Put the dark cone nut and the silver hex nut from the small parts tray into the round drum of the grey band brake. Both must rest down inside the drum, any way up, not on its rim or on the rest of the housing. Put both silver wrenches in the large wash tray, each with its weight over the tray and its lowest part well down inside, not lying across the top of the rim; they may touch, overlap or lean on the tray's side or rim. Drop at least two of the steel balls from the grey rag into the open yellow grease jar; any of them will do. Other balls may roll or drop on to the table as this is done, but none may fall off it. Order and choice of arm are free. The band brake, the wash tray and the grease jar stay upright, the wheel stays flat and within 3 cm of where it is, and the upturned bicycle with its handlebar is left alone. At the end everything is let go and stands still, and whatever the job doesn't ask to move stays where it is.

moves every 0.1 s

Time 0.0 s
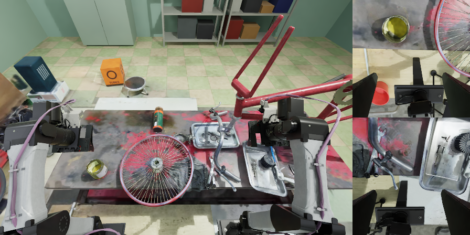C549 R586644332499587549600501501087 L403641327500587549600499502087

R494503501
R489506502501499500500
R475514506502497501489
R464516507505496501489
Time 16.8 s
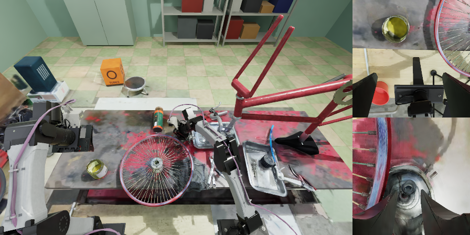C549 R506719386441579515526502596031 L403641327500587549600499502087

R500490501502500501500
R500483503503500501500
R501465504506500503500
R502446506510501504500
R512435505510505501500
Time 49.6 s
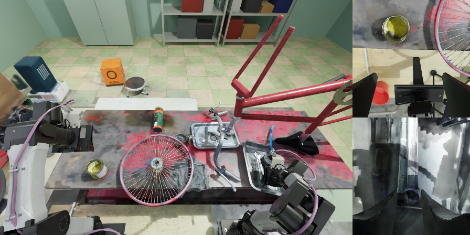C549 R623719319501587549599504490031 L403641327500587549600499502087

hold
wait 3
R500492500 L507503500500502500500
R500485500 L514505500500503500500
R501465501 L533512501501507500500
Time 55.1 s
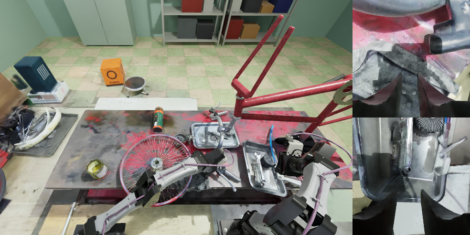C549 R623684319502587549599504490031 L545714329540589523551499414020

L496511498498499504500
L497505499
L497501499
L496502499
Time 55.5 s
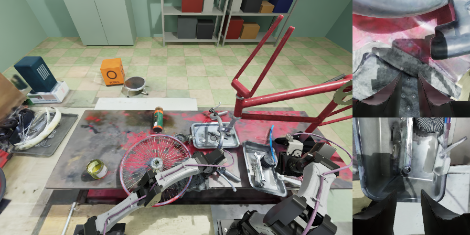C549 R623684319502587549599504490031 L545717329538590522551500414020

L496502498
L496502498
L496502499
L498501499
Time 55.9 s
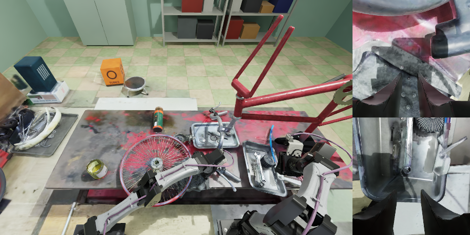C549 R623684319502587549599504490031 L544717329538590522551500414020

L498501499
L498501499
hold
hold
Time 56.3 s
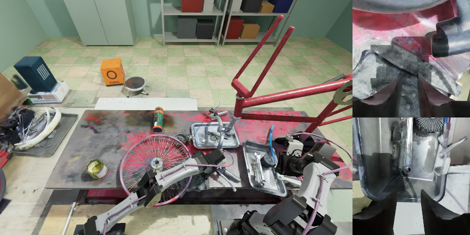C549 R623684319502587549599504490031 L544717329537590521551499414020

L499501500500500500481
L499501500500500500481
L498501501501500500493
L497501502
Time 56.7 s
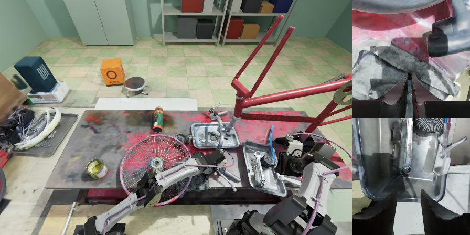C549 R623684319502587549599504490031 L544717328538590521551499414004

L497501502
L498501502
L499494502
L500486502502500499497
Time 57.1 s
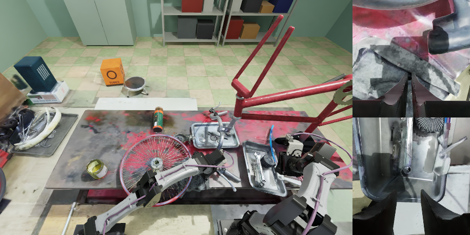C549 R623684319502587549599504490031 L543717327536591520551499414004

L505464505505500493497
L510444508507500488497
L501422509509499486497
L494403511511497482497
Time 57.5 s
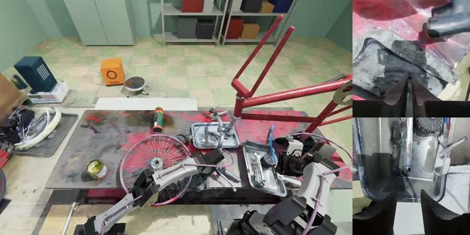C549 R623684319502587549599504490031 L542710327539589523551499414004

L470404512511494483497
L449416514510491486497
L430436515507488491497
L425452514506487494497
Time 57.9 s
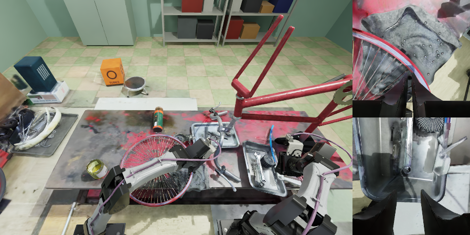C549 R623684319502587549599504490031 L523689329546583533558500419004

L424462511505488495497
L425465509504489495497
L424468508504490495497
L425471507504491494497
